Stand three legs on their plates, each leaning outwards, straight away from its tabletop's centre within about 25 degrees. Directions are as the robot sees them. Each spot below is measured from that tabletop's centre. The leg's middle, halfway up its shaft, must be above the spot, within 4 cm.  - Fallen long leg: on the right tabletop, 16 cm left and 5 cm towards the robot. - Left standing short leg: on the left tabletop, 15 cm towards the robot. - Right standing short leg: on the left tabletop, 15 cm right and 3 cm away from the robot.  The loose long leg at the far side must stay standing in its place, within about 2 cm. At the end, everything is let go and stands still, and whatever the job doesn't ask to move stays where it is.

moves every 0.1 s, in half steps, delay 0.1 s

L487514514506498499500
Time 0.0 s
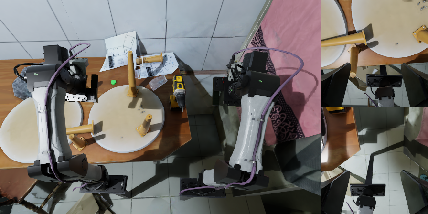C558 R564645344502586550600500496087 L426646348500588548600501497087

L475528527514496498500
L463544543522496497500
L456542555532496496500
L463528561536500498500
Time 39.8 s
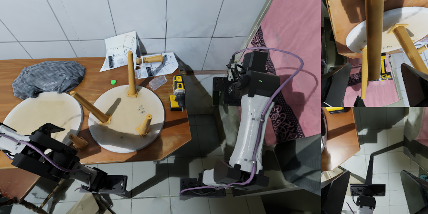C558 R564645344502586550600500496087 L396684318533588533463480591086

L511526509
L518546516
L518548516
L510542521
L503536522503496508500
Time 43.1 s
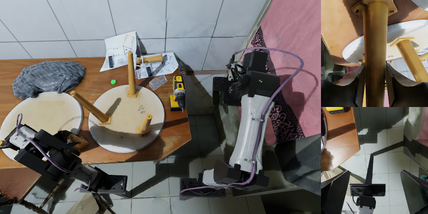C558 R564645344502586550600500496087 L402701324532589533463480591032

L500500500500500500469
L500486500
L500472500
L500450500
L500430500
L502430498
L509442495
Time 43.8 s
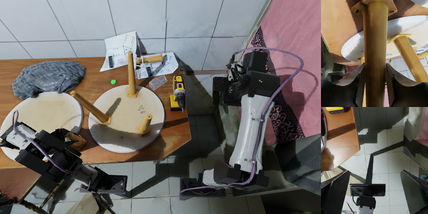C558 R564645344502586550600500496087 L400693325530589534464478590032

L513464492497500494490
L511476493497500494490
L507480495
L506482497
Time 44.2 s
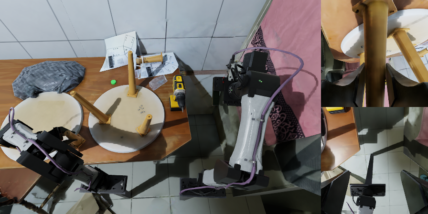C558 R564645344502586550600500496087 L401692324532589533463479591032

L504482498
L502484498
L502486498
L502490498
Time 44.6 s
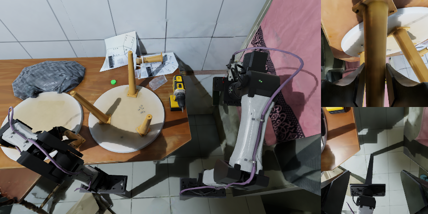C558 R564645344502586550600500496087 L401690324532589533463479591032

L502496498
hold
hold
hold
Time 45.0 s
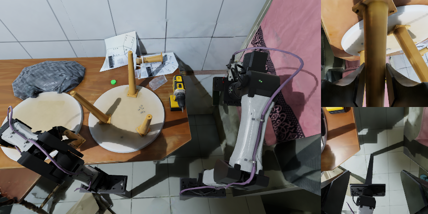C558 R564645344502586550600500496087 L402689324532589533463480591032

hold
L491488511500494500490
L484476522500486500490
L471476544500472500490
L464484558498460496490
L458496575497452494490
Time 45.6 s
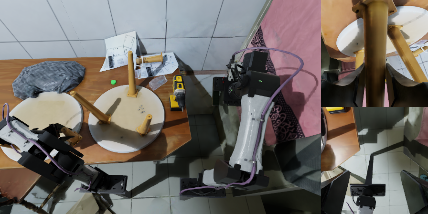C558 R564645344502586550600500496087 L399685328528589535457479588032

L444504587498446496490
L441510579500452498490
L435514584500452498490
L429514587502450500490
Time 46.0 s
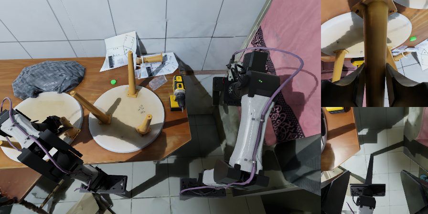C558 R564645344502586550600500496087 L393684339522590539437482576032

L431514584502454502490
L427516587502452502490
L422516590500448504490
L427518579501454506490
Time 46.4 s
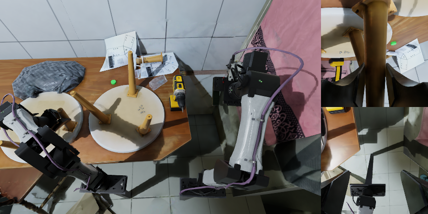C558 R564645344502586550600500496087 L388684348517589543425483564032

L420520578501450508490
L418520574499448508490
L421520569499452508490
L430532558501460510490
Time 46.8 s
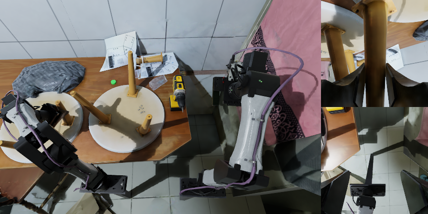C558 R564645344502586550600500496087 L382686357510589544414485549032

L439540543501468510490
L448544534501474510490
L459554525499482508490
L468556518499486506490
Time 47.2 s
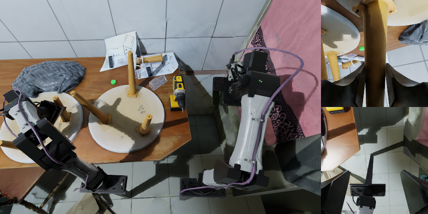C558 R564645344502586550600500496087 L378687362504589546410483539032

L472554515499490506490
L473550513499492508490
L475548513499492508490
L475546511497492508490
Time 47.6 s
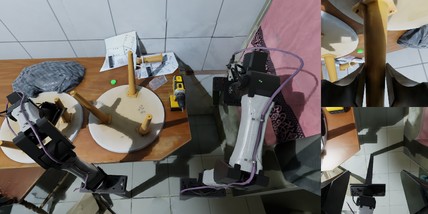C558 R564645344502586550600500496087 L378691362503589546409484538032

L475546511497492508490
L475546513497494508490
L477544511497494506490
L479540510497494506490
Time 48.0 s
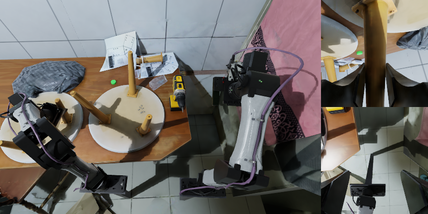C558 R564645344502586550600500496087 L377693362503589546409483538032

L479536508499494506490
L481534508499494506490
L481532508499494506490
L481530508499494506490
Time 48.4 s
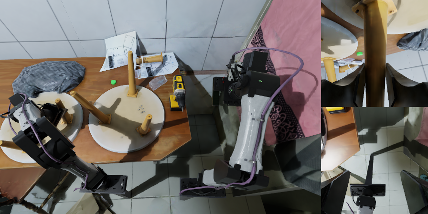C558 R564645344502586550600500496087 L377694362503589546409483538032

L481526510499494506490
L483516510499496506490
L489512505498496504490
L492510499
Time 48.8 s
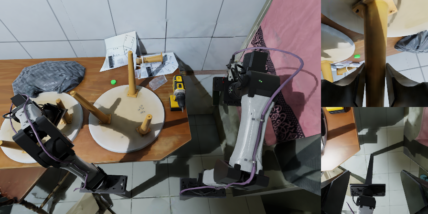C558 R564645344502586550600500496087 L375696364500589546409481536032

L498508496
L500508496
L500508496
L500508496
L502508496
L502508496
L502508496
L502508496
L500508496
L502506496
L502506496498500500540
L502506496498500500540
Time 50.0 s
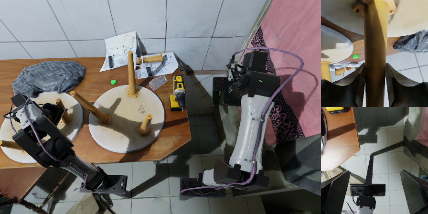C558 R564645344502586550600500496087 L375697364499589546409481536036

L502504498498500500540
L499478508506502501518
L497466512510502503514
L499466512510502503507
